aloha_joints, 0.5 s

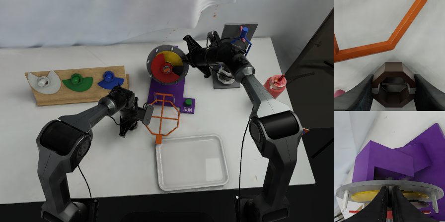R joints 16 121 -102 34 42 39, 525 -85 184, 49 51 -70, -49 -50 -71, 5. L joints -27 119 -74 -2 51 80, 333 133 17, -1 1 -100, -96 27 2, 40. Camera -5 -8 871, 42 0 -91, -2 -100 -1
[-0.463, 2.085, -1.293, -0.035, 0.887, 1.403, 0.40, 0.286, 2.116, -1.788, 0.599, 0.737, 0.680, 0.05]

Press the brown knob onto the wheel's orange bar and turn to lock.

[-0.526, 2.019, -1.345, 0.201, 0.896, 1.311, 0.28, 0.287, 2.120, -1.799, 0.601, 0.752, 0.685, 0.00]
